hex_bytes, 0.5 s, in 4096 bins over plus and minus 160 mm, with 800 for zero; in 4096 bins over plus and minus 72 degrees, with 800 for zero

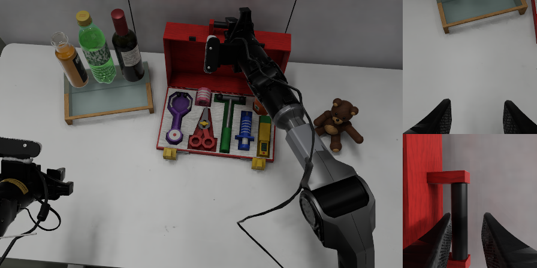R 64 718 605, -28 37 88, 6 -91 40, 25. L -293 729 261, 8 81 58, 99 0 -13, 43. Camera 954, 0 91 42, 100 0 0

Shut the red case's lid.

7F1808888800800800BF3800800800800800800932
